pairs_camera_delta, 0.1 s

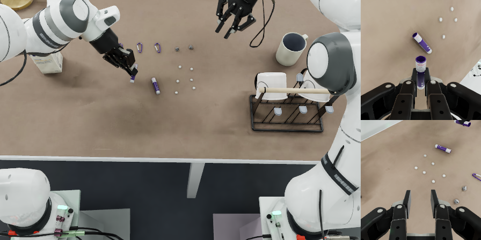R 136 -282 1056, -51 78 37, -74 -61 27, 33. L -155 -157 1061, 51 59 63, 73 9 -68, 12. Camera 998, 1 -40 -91

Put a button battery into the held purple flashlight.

R: position x=+0 y=+0 z=+0 rotation rx=+0.0 ry=+0.1 rz=+0.0 grip=-1 | L: position x=-2 y=+0 z=-12 rotation rx=+9.6 ry=+8.7 rz=+1.9 grip=-12
